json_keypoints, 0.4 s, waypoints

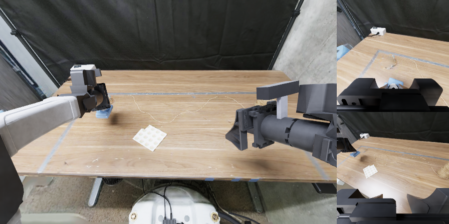R 334 -203 180, 73 34 -59, 35 -93 -11, 74. L 553 293 100, 80 24 -55, 28 -96 -3, 28. Camera 102 4 533, 68 0 -73, -2 -100 -2
{"right": {"points": [246.0, -244.0, 250.1, 317.3, -159.1, 184.5, 350.4, -246.4, 174.6]}, "left": {"points": [457.6, 264.2, 166.8, 559.8, 270.2, 99.7, 546.4, 316.8, 101.0]}}

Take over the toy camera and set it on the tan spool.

{"right": {"points": [263.4, -239.9, 238.8, 322.8, -137.1, 188.9, 375.1, -214.5, 179.9]}, "left": {"points": [429.1, 242.5, 199.6, 529.3, 217.6, 137.8, 532.3, 237.4, 137.9]}}
